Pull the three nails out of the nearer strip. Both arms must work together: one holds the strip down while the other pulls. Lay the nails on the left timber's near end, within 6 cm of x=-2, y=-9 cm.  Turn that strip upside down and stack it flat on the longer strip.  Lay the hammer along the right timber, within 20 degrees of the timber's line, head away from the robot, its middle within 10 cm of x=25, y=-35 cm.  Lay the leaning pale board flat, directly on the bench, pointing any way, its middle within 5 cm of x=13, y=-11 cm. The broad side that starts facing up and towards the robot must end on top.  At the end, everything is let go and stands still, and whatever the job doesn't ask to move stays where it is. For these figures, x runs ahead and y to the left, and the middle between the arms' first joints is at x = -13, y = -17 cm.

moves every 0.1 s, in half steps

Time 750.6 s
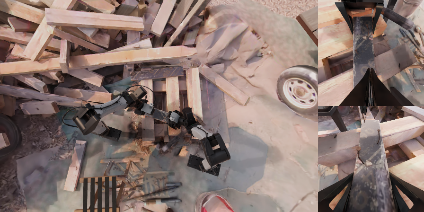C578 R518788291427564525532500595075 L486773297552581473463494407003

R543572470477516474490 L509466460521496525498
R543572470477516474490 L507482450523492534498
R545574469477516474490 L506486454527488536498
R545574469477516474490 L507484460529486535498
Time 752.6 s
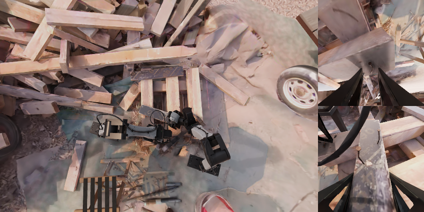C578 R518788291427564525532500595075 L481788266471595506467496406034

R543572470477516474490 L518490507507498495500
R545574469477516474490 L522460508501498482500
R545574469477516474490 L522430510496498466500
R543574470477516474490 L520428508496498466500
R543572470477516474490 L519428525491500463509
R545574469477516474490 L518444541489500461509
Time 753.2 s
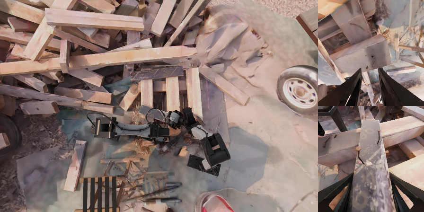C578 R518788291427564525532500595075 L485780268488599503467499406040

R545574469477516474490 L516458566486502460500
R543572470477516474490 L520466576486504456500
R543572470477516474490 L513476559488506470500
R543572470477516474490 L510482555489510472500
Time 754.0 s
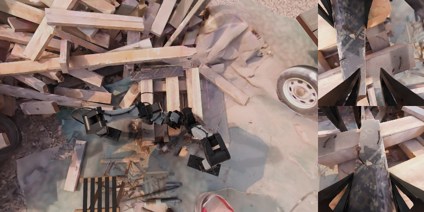C578 R518788291427564525532500595075 L491777290524596490469498405042

R545572469477516474490 L518476552489508465500
R545574469477516474490 L518478552487510466500
R543572470477516474490 L522480551487510462500
R543572470477516474490 L519482547488508468500
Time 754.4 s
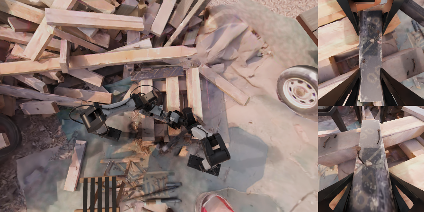C578 R518788291427564525532500595075 L495775300541590486468500405042

R545574469477516474490 L518506519487510472500
R545574469477516474490 L524520500487510472500
R543574470477516474490 L521526494485508476500
R543572470477516474490 L513520493485504485500
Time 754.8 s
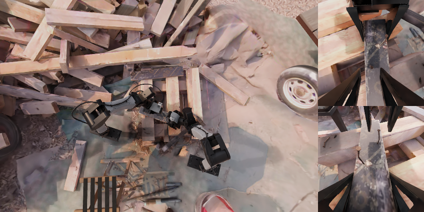C578 R518788291427564525532500595075 L499779303554582480465501406042

R543572470477516474490 L511514494488502490500
R545574469477516474490 L511510494493502493500
R545574469477516474490 L509512494493500495500
R543574470477516474490 L507514493495500497500
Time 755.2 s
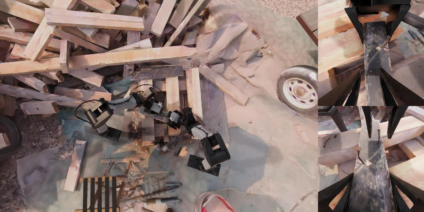C578 R518788291427564525532500595075 L501781303557579478463500407042

R543572470477516474490 L507514493
R545574469477516474490 L509514492494498499500
R545574469477516474490 L507510493494498499500
R543572470477516474490 L504506491494498501500
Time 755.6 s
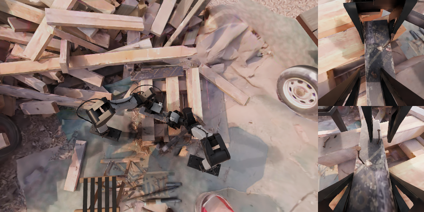C578 R518788291427564525532500595075 L502783303558578478464501407042

R543572470477516474490 L502502491494498501500
R543572470477516474490 L503500493
R543574470477516474490 L503500493
R545574469475516474490 L503500493
R545574469477516474490 L503500493
R545574467475516474490 L503500493
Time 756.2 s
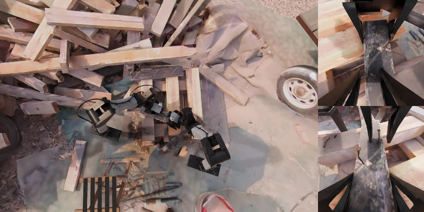C578 R518788291427564525532500595075 L502783303558578478464500407042

R545574467475516474490 L503500493
R545574467475516474490 L501500496
R545574467475516474490
R545574467475516474490
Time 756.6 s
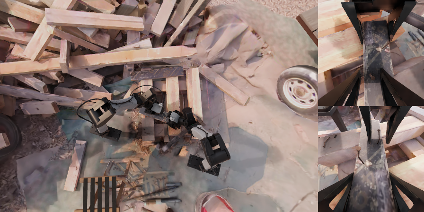C578 R518788291427564525532500595075 L502783302558578477465499407042

R545574467475516474490
R545574467475516474490 L499498496500496500480
R545574467475516474490 L497498493500494500480
R545574467475516474490 L497498493500494500468
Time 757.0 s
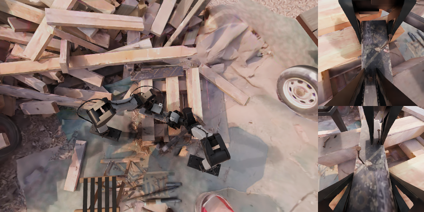C578 R518788291427564525532500595075 L502784301558578476466497406015

R545574467475516474490 L498494500502496500477
R545574467475516474490 L501488506504496497495
R545574467475516474490 L500488500
R545574467475516474490 L500488500
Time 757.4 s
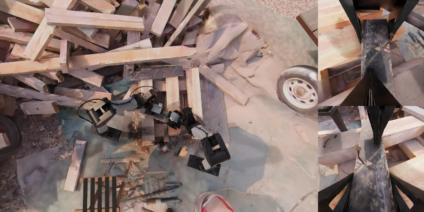C578 R518788291427564525532500595075 L502785301558578477467497406003

R545574467475516474490 L500488500
R545574467475516474490 L502472502
R545574467475516474490 L507456505
R545574467475516474490 L511442506
R545576469475518474490 L518428511
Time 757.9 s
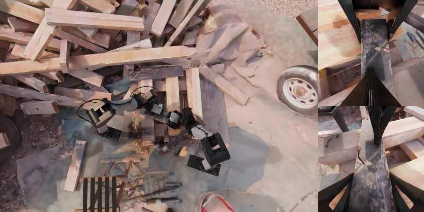C578 R518788290426563523531501595075 L501784300556579476467495406003

R548576473476520472490 L526414518506498491499
R550576476476522472490 L531402525508498488499
R550574476476522472490 L515404517508498490499
R551574478476522472490 L498418511509500494499
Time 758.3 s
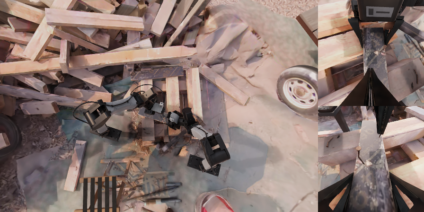C578 R517788290426563523530501596075 L501776299554580475467493406003

R551574478476522472490 L483442487516500507499
R551574478476522472490 L483458473522500520499
R550574476476522472490 L482474461528500529499
R550574476476522472490 L481484463531498533499
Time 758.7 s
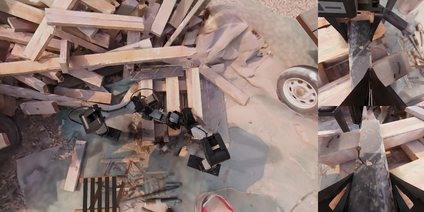C578 R517788290426563523530501596075 L494774289539589476464490407003

R551574478476522472490 L482484469533494533499
R551574478476522472490 L482484471533492533499
R551574478476522472490 L484482470533492533499
R550574476476522472490 L484484470533492533499
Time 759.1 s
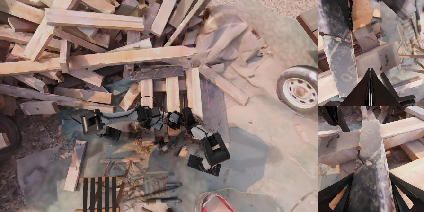C578 R517788290426563523530501596075 L488775279518597484464491407003

R550574476476522472490 L487494474533492533499
R550574476476522472490 L487506476531490535499
R551574478476522472490 L493524485529490537499
R551574478476522472490 L501532494529492535499
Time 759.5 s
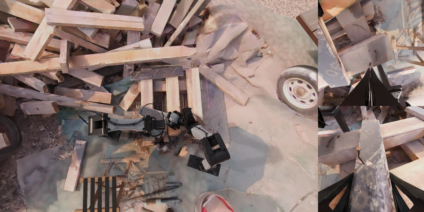C578 R517788290426563523530501596075 L483779270491600496465493407003

R551574478476522472490 L509548506529494535499
R550574476476522472490 L511556514529496535499
R550574476476522472490 L516536519522496522499
R550574476476522472490 L518510521518498507499
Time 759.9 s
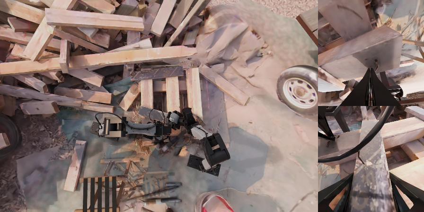C578 R517788290426563523530501596075 L481788269471596504468494405003

R551574478476522472490 L522490518511500496533
R551574478476522472490 L521486516509500494533
R551574478476522472490 L519488515509502496519
R550574476476522472490 L519488515509502496500
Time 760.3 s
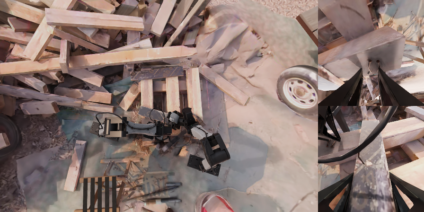C578 R517788290426563523530501596075 L482788270471596505469496405034

R550574476476522472490 L519488513507502495500
R550574476476522472490 L517490513507502497500
R551574478476522472490 L516470511503502481500
R551574478476522472490 L518450511498502466500
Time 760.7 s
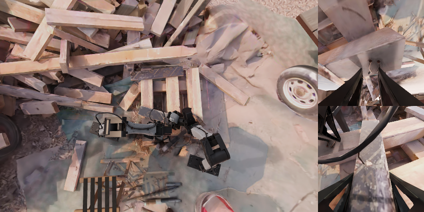C578 R517788290426563523530501596075 L482787270474596505468497405034

R551574478476522472490 L517432515492502455500
R550574476476522472490 L517426515489502451500
R550574476476522472490 L519440525485502454508
R550574476476522472490 L518456529486504458508
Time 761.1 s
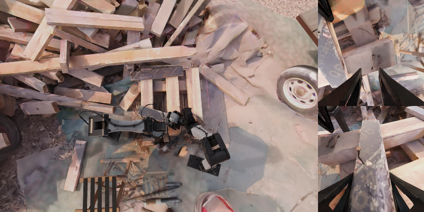C578 R517788290426563523530501596075 L486778271502600499470500405039

R551574478476522472490 L523468536486506458505
R551574478476522472490 L528474540486508458500
R551574478476522472490 L532478543486508456500
R550574476476522472490 L535480544486508456500
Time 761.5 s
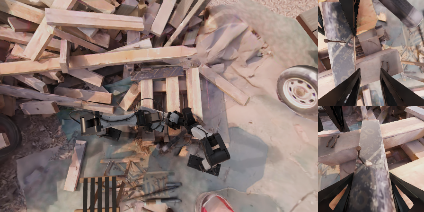C578 R517788290426563523530501596075 L492776278527596491471499404042

R550574476476522472490 L535480544486510456500
R551574478476522472490 L534480542484510456500
R551574478476522472490 L534480540483510454500
R551574478476522472490 L534478538485510454500
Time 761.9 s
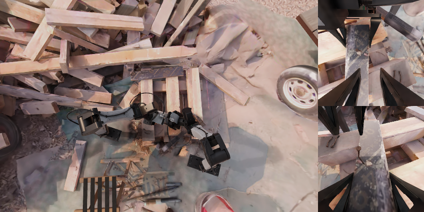C578 R517788290426563523530501596075 L500775287550585484471499404042

R550574476476522472490 L534484530485510454500
R550574476476522472490 L535494522484510456500
R550574476476522472490 L529512505483510463500
R551574478476522472490 L521526492482508471500
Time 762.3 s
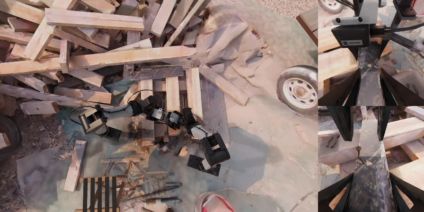C578 R517788290426563523530501596075 L507774291571567478468503405042

R551574478476522472490 L516526487483506477500
R551574478476522472490 L507518493486502488500
R550574476476522472490 L504516497489500496500
R550574476476522472490 L506512501493498497500
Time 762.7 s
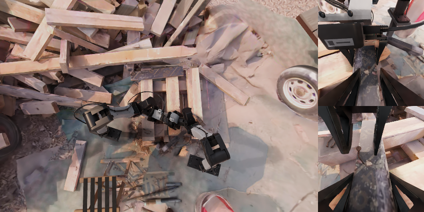C578 R517788290426563523530501596075 L510776289576559472465500406042

R551574478476522472490 L509514502496498499500
R551574478476522472490 L508516500
R550574476476522472490 L511516502496498501500
R552574476476522472490 L514512501
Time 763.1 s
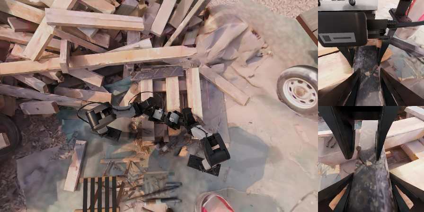C578 R517788290426563523530501596075 L511778289577558472466499406042

R551574478476522472490 L510508500
R551574478476522472490 L508502500
R551574478476522472490 L509498504
R550574476476522472490 L507498505
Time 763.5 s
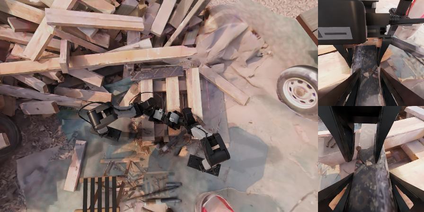C578 R517788290426563523530501596075 L511780288576558471467497406042

R550574476476522472490 L507498505
R550574476476522472490 L507498505
R551574478476522472490 L507498505
R551574478476522472490 L507498505
R551574478476522472490 L507496505
R550574476476522472490 L507496505
R550574476476522472490 L507494505
R551574478476522472490 L507494505
R551574478476522472490 L507494505
R550574476476522472490 L507494505
R550574476476522472490 L507494505
R551574478476522472490 L507494505
R551574478476522472490 L507494505
R551574478476522472490 L507494505
R550574476476522472490 L507494505
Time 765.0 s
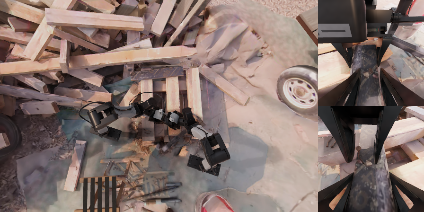C578 R517788290426563523530501596075 L511780288576558471467497406042

R550574476476522472490 L507494505
R550574476476522472490 L505496503
R551574478476522472490
R551574478476522472490
R551574478476522472490
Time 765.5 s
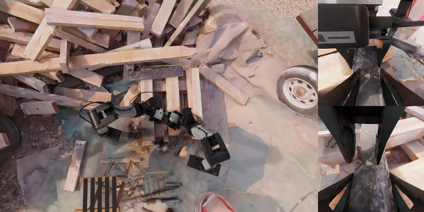C578 R517788290426563523530500596075 L512779289577558472467498406042

R550574476476522472490 L500500502502498498460
R550574476476522472490 L500500502502498498460
R550574476476522472490 L496504501500498502482
R551574478476522472490 L494506503
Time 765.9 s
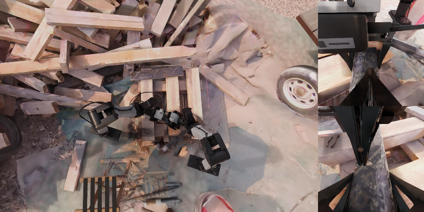C578 R517788290426563523530500596075 L513779288577556471466499406003

R551574478476522472490 L494506503
R551574478476522472490 L494506503
R550574476476522472490 L495492507
R550574476476522472490 L496478509
R550574476476522472490 L498464513
R551574478476522472490 L499450514
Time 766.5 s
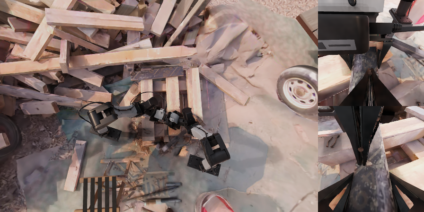C578 R517788290426563523530500596075 L512779288575560471467496406003

R551574478476522472490 L501436514503500493498
R551574478476522472490 L505424517504500489498
R550574476476522472490 L492416512506500491498
R550574476476522472490 L477416508507502495498
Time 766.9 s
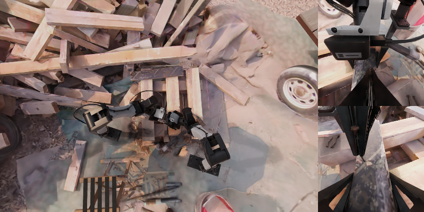C578 R517788290426563523530501595075 L511772288573562471468494406003

R550574476476522472490 L461450497512502510498
R551574478476522472490 L458474492518502521498
R551574478476522472490 L457488488524502528498
R551574478476522472490 L461492485528502529498
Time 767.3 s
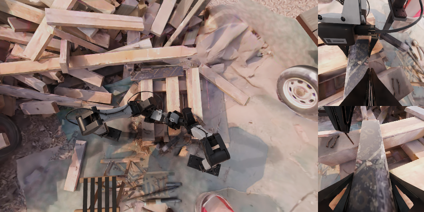C578 R517788290426563523530501595075 L502771285560575472468491406003

R550574476476522472490 L461492487530502529498
R550574476476522472490 L459494489530502531498
R550574476476522472490 L458496492528502531498
R551574478476522472490 L458496492528502531498
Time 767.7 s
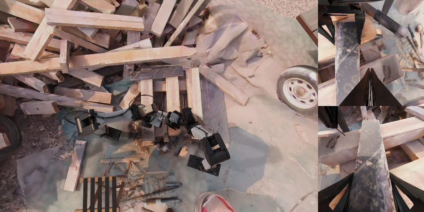C578 R517788290426563523530501595075 L494774280542588478467492406003

R551574478476522472490 L460500491527500534498
R551574478476522472490 L462500491527498534498
R550574476476522472490 L469510496525496534498
R552574476476522472490 L471524499523494538498
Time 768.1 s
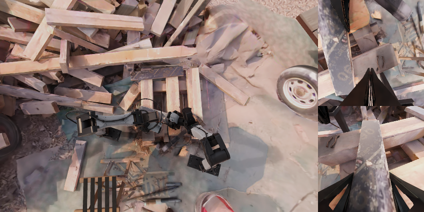C578 R517788290426563523530501595075 L486775275519598489465496406003

R550574476476522472490 L476540504522494543498
R551572478476522472490 L483544507522494541498
R551572478476522472490 L490550512524494540498
R551574478476522472490 L492552514524496540498
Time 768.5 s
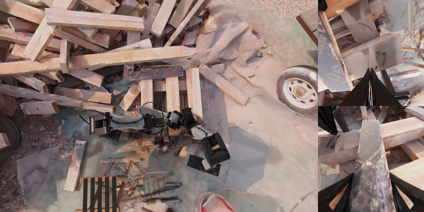C578 R517788290426563523530501595075 L484784275494600499466497406003

R550574476476522472490 L496534513517496527498
R550574476476522472490 L498514513512496512498
R551574478476522472490 L492506512507496505532
R551574478476522472490 L492506512505498503532
